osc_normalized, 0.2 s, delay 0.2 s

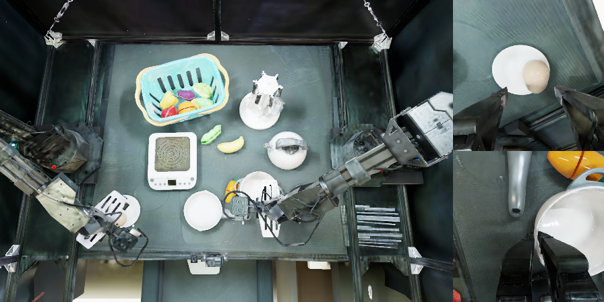R -170 -133 49, 1 20 -98, 100 -3 0, 3. L -192 292 69, 1 2 -100, -82 57 0, 60. Camera -197 -25 908, 23 -1 -97, 0 -100 1

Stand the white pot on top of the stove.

[0.060, 0.130, 0.107, -0.006, 0.002, 0.054, 1.00, 0.000, 0.000, 0.000, 0.000, 0.000, 0.000, -1.00]
